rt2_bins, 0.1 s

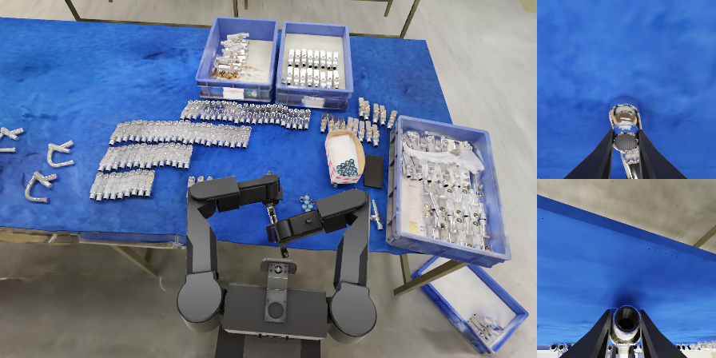R 365 8 19, 46 17 -87, -33 94 1, 26. L 469 39 40, -11 -2 -99, 10 -99 1, 22. Camera -111 19 1220, 52 3 -86, 7 -100 1

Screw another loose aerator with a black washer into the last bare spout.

0 128 128 128 128 128 128 209 128 128 126 128 128 128 227
